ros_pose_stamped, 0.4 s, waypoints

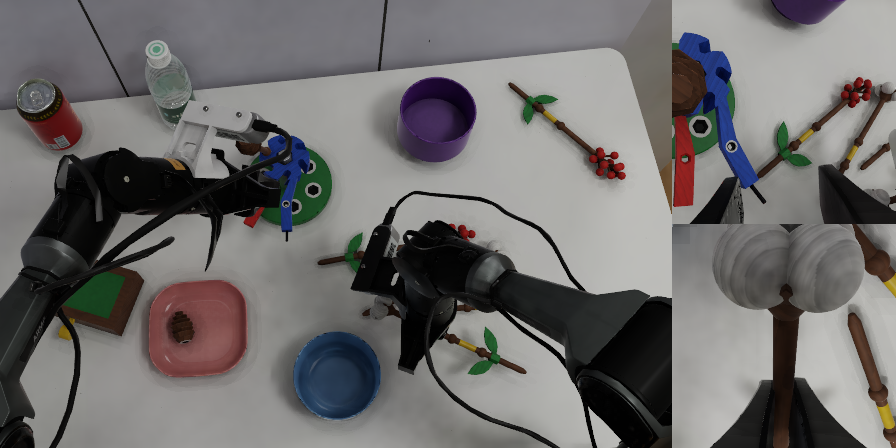R 219 -144 70, -11 -9 -99, 87 -48 -6, 7. L 375 51 213, 26 -57 -78, -44 -79 43, 37. Camera 17 -1 1018, 35 -4 -94, -12 -99 0
right_pose: {position: {x: 0.2187, y: -0.1436, z: 0.0701}, orientation: {x: 0.859, y: 0.507, z: -0.071, w: 0.010}}
right_gripper: {position: 0.0074}
left_pose: {position: {x: 0.3754, y: 0.0506, z: 0.2132}, orientation: {x: 0.925, y: -0.181, z: 0.194, w: 0.273}}
left_gripper: {position: 0.0367}

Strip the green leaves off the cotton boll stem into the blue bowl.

right_pose: {position: {x: 0.2837, y: -0.0568, z: 0.1289}, orientation: {x: 0.921, y: 0.354, z: 0.029, w: -0.163}}
right_gripper: {position: 0.0000}
left_pose: {position: {x: 0.3755, y: 0.0507, z: 0.2132}, orientation: {x: 0.925, y: -0.181, z: 0.194, w: 0.273}}
left_gripper: {position: 0.0358}
